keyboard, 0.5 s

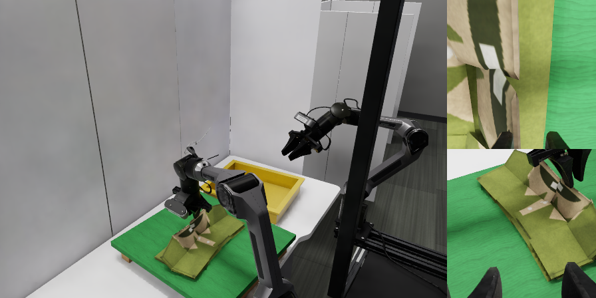R 212 519 1048, -77 48 -42, -47 2 88, 30. L -100 707 985, 3 96 29, -82 -15 56, 16. Camera 866, 0 43 90, 100 0 0

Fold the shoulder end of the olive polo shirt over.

L> r2 z15
